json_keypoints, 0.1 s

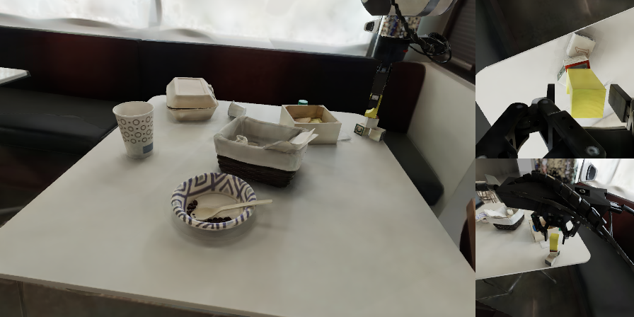R 377 -440 105, -1 0 -100, -7 100 0, 60. Camera 297 407 358, 44 -73 -52, -83 -55 5
{"arm": {"points": [378.3, -439.7, 224.7, 380.2, -479.5, 104.7, 374.3, -400.2, 104.6]}}

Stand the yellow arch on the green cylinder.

{"arm": {"points": [376.7, -437.1, 225.3, 379.2, -477.2, 105.4, 373.1, -397.3, 105.3]}}
